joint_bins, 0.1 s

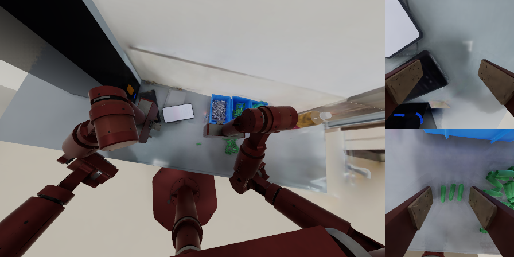R joints 154 -112 -97 -108 -23 134 9, 442 -173 18, 0 0 -100, -16 -99 0, 47. L joints 4 105 -34 -94 -38 127 35, 501 116 46, 0 0 -100, -93 37 0, 74. Base. Head -8 80. Camera 396 -12 531, 17 -11 -98, -10 -99 9

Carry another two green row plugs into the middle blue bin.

127 128 128 129 129 127 129 163 128 128 128 128 128 128 128 255 128 128 128 128 128
